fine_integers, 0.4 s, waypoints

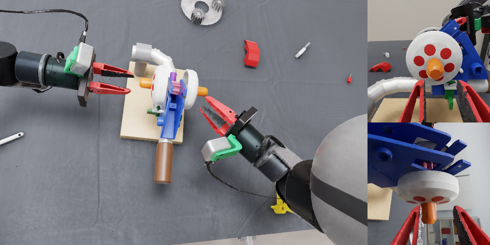R 356 1 202, 77 62 -16, 25 -5 97, 29. L 415 169 180, -16 -99 1, -99 16 0, 30. Camera 153 198 700, 31 -25 -92, -10 -97 24
35606,90,20215,10917,18024,16768,2886,41463,16901,17964,10820,-12771,10958,2967

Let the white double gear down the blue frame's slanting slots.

36108,-1458,19456,11151,17961,16285,2939,42019,17801,18228,11011,-12775,11153,3021
